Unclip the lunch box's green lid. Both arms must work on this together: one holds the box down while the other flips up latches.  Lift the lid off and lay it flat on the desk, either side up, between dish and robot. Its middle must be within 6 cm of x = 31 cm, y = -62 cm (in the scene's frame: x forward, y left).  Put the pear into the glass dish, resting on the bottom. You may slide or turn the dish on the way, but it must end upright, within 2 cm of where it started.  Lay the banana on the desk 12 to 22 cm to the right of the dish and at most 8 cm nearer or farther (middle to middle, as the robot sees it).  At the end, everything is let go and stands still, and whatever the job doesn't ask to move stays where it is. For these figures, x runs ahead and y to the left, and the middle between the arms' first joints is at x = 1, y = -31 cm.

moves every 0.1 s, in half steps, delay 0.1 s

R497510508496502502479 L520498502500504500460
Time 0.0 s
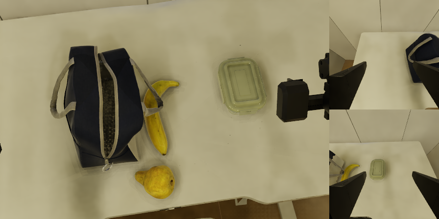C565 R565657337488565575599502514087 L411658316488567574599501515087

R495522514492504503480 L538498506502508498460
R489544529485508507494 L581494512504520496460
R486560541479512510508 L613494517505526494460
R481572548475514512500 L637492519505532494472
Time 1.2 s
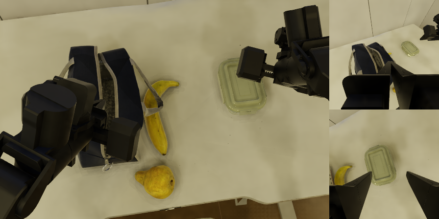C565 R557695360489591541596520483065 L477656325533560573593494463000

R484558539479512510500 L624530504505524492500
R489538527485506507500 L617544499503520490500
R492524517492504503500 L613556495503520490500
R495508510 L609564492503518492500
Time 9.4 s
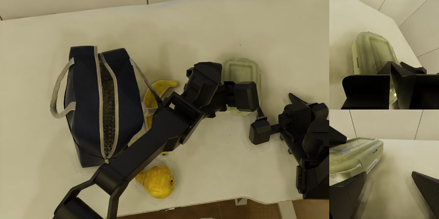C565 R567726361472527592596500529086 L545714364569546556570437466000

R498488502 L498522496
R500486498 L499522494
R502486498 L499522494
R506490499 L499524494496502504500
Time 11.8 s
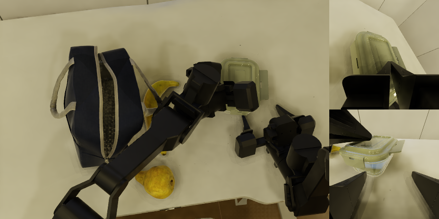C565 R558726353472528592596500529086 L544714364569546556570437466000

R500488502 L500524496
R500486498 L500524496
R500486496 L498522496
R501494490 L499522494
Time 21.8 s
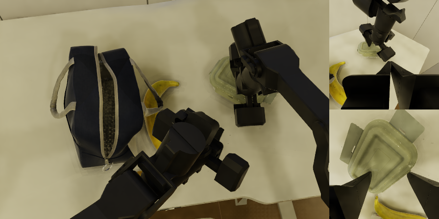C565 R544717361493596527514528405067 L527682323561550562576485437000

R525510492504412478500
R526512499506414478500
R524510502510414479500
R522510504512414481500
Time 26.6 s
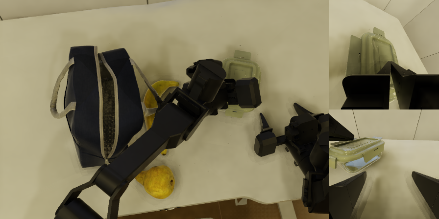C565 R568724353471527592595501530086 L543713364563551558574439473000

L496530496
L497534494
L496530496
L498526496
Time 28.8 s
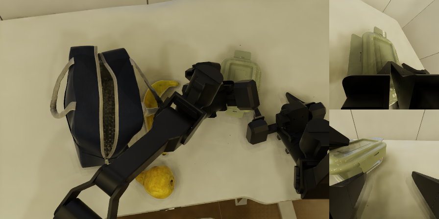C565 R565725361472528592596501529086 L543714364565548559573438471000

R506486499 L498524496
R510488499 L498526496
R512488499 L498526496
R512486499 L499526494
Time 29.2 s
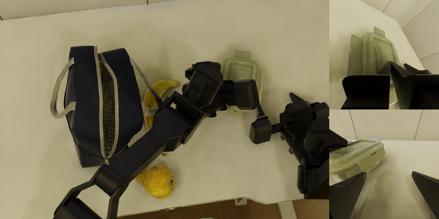C565 R567723360472528592596501529086 L543714365565548559573438471000

R512480499 L498522496
R510482497 L499524494
R506486497 L499524494
R504488498 L498526496
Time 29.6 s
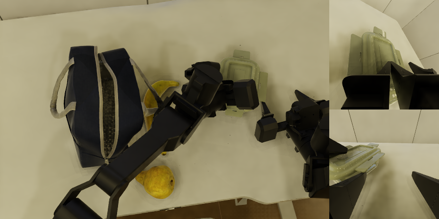C565 R569720360472526592596502529086 L543714365565548559573438471000

R502498482 L498524496
R499504468 L498522496
R484518452 L498524496
R471526445 L498524496
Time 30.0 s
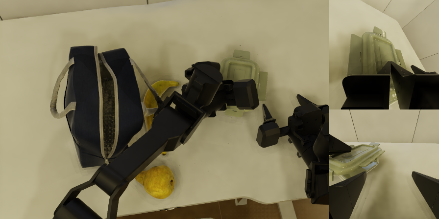C565 R569720355471527592596502529086 L543714365565548559573438471000

R452530459 L498524496
R440526476498500498500 L498524496
R446516501 L498524496
R458510514 L498524496
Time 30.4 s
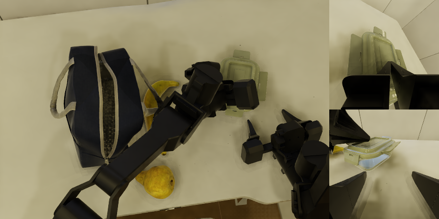C565 R559724349471527592595500530086 L543714365565548559573438471000

R482504524502500502500 L498524496
R494502525 L498524496
R502500518 L498524496
R501498510 L499526494
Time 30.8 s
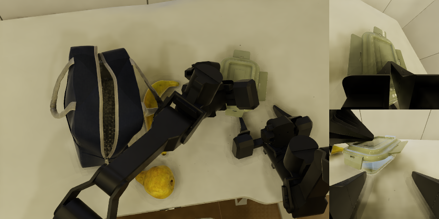C565 R556726353471527592596500530086 L543714365565548559573438471000

R500494502 L498524496
R498486502 L498524496
R498484500 L499524494
R500484498 L498524496
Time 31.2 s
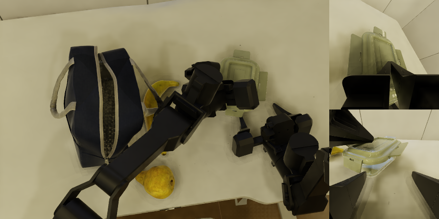C565 R556725353471527592595500530086 L543714365565548559573438471000

R499488494 L498526496
R497492490 L498524496
R497490488 L499524494
R497490486 L499524494
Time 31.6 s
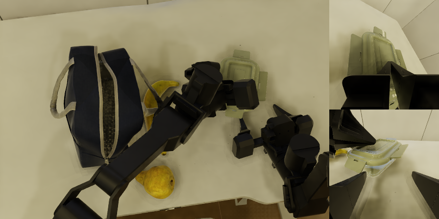C565 R555723351471527592595500530086 L543714365565548559573438471000

R497486488 L498524496
R499482488 L499526494
R499484492 L498524496
R500488496 L498524496
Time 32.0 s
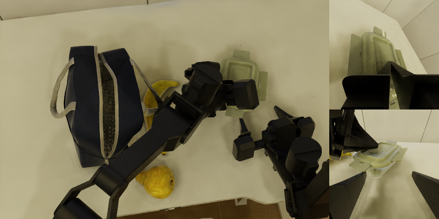C565 R555720349471527592595500530086 L543714365565548559573438471000

R500494498 L498524496
L499524494
L498524496
L498526496
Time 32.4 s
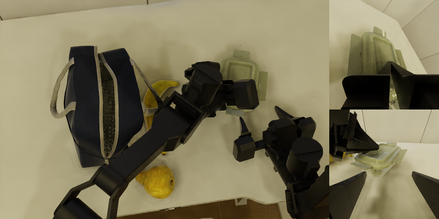C565 R555719348471527592595500530086 L543714365565548559573438471000

L498522496
L498524496
L498524496
L498524496
L498524496
L498524496
L498524496
L498510496
L500494496
L501470494498502504500
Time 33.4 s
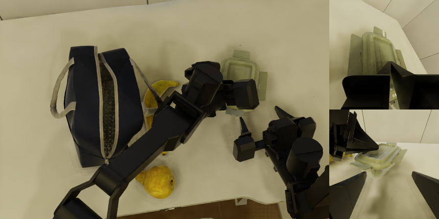C565 R555719348471527592595500530086 L543714364564550559573438472000

L501450492500502504500
L486436456513508511500
L469432421524514520500
L464442398530518525500
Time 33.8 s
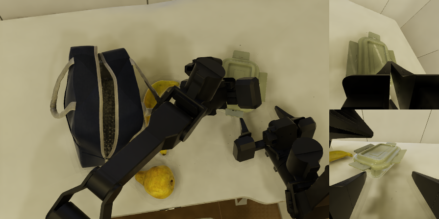C565 R555719348471527592595500530086 L541704359563552558576444467000

L462444396530518527500
R497496486 L460438398532516525500
R495498471 L458440395530516525500
R491490469480510496470 L453438403526514525500
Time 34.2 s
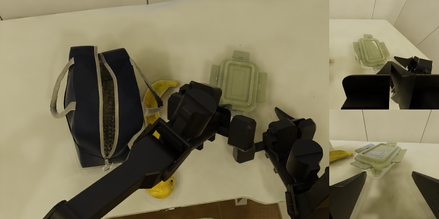C565 R555719347471527592595500530086 L533692338562551560578467448000

R493484473458522494470 L444438412524512524500
R490484481438530492484 L417434440516504522500
R489478489431532491506 L395430464506494519500
R482474498426532493500 L377428480500488516500
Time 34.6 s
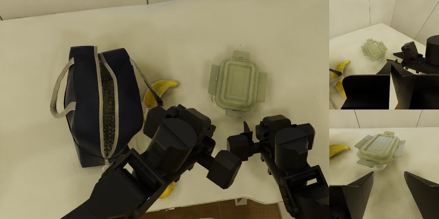C565 R553716342487555583599502515056 L520678323558551563578487439000

R476478504424528497500 L373426486498486516500
R465482513422526501500 L369426487498486516500
R458484518421524504500 L370422490499484514500
R458486518431520505500 L387432489499486512500
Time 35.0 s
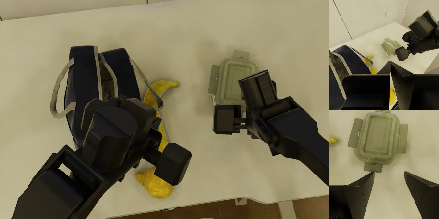C565 R547712344502590544600501494055 L494662320546557568585495447000

R462488516439516506500 L400440490499488510500
R475492514459510504500 L434462494499494508500
R483494508476506504500 L458474496500496504500
R492498503490502501500 L484490498
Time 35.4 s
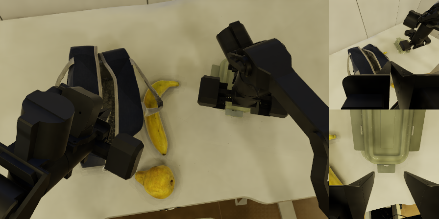C565 R541710347502600508599499483055 L477651319537560571589500454000

R496498502 L496496498
hold
hold
hold
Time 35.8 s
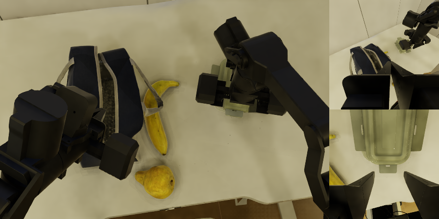C565 R540710347502600505598499482055 L475650318536561571589500454000

hold
R498512500
R496524498
R496534498
R498536500
R500532504500502500494
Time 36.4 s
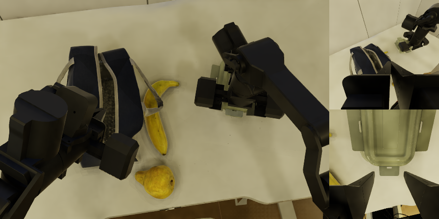C565 R540714347502600505598499482055 L475650318536561571589500454000

R500526504500502500494
R501514508
R501506510
R501500506500500500478
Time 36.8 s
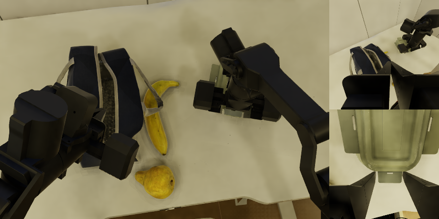C565 R540719348502600505598499481049 L475650318536561571589500454000

R502498500500500500480
R500500500500498500489
R500500500500498500491
R500500500500500500492
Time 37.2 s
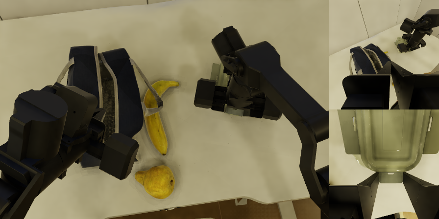C565 R540719348502600505598499481037 L475650318536561571589500454000

R500500500500500500492
R500486498
R501474494
R501456490
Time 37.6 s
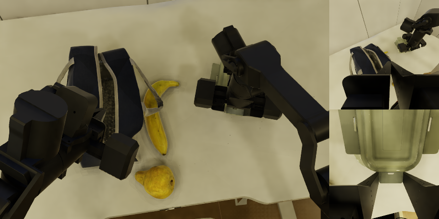C565 R540717348502600505598499481037 L475650318536561571589500454000

R501446488
R501456490
R501470494
R500488498
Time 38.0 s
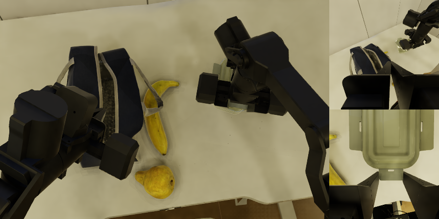C565 R540708346502600505598499482037 L475650318536561571589500454000

R500494500
hold
hold
hold
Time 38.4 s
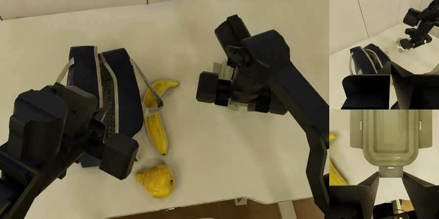C565 R540707346502600505598499482037 L475650318536561571589500454000

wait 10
R500514498
R498524500
R500538500
R500540500
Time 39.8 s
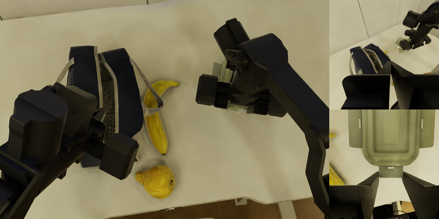C565 R540710346502600505598499482037 L475650318536561571589500454000

R502536500
R500528500
R500514500500500500514
R500504500500500500513
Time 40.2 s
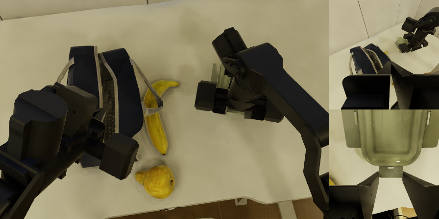C565 R540717346502600505598499482039 L475650318536561571589500454000

R500500500500500500509
hold
hold
hold
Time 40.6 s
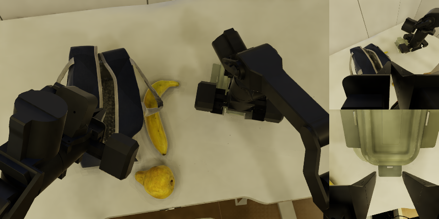C565 R540717346502600505598499482049 L475650318536561571589500454000

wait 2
R502504504
R501508508
R503508512
R501506512
R501504508
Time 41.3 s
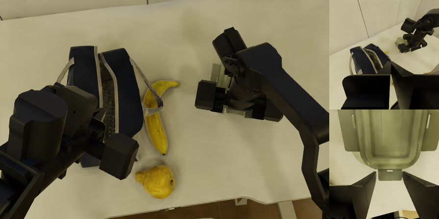C565 R541718347502600505598499481049 L475650318536561571589500454000

hold
hold
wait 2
R500504500
R498506500
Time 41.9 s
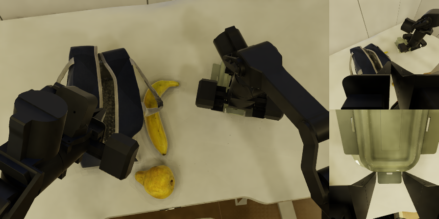C565 R541718348502600505598499481049 L475650318536561571589500454000

R500506498498500500479
R500502500500500500479
R500500500500500500489
R500502498500500500492
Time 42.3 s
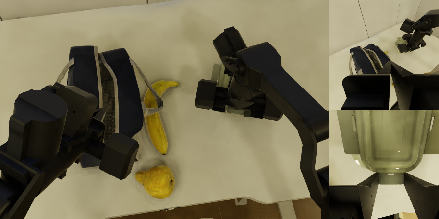C565 R541719348502600505598499481037 L475650318536561571589500454000

R500502500500500500492
R500502498498500500492
R500484498
R500470500
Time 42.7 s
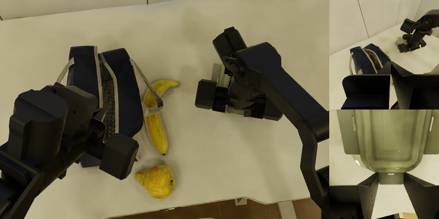C565 R541719348502600505598499481037 L475650318536561571589500454000

R500454502
R500446502
R500454502
R500466500
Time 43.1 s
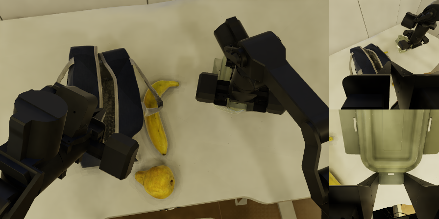C565 R541711348502600505598499481037 L475650318536561571589500454000

R500482500
R500492500
hold
hold
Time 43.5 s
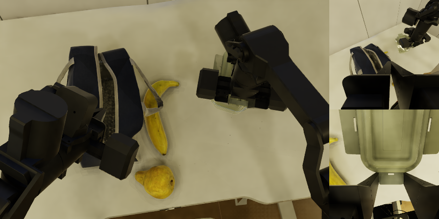C565 R541707348502600505598499481037 L475650318536561571589500454000

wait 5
R508502485502510500490
R513504467500520502490
R525508428500544504490
R534510399500560504490
R540512381498572504490
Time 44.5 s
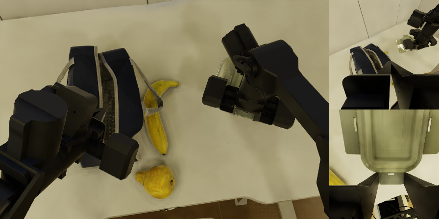C565 R544708338502600505592500462037 L475650318536561571589500454000

R542512377498574504490
R536524399500560502490
R528536420500548502490
R517552453500528500490
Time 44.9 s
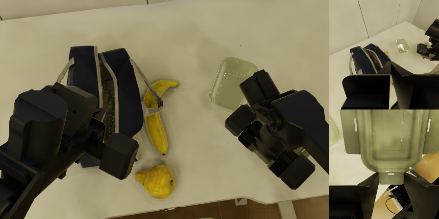C565 R552711317503600504566501425037 L475650318536561571589500454000

R509562473500516500490
R505570488
R502572496
R500556498
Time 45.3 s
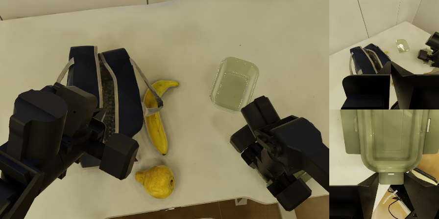C565 R554723312504600505558502419037 L475650318536561571589500454000

R500536498
R500516500500500500522
R500508500498500500522
R502502498498500500516
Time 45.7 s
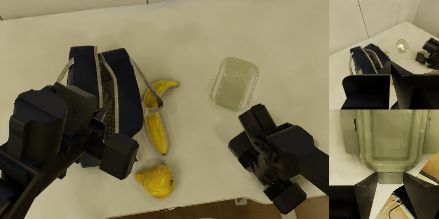C565 R554729312504600505558502419052 L475650318536561571589500454000

hold
hold
hold
hold
R500484500500500500528
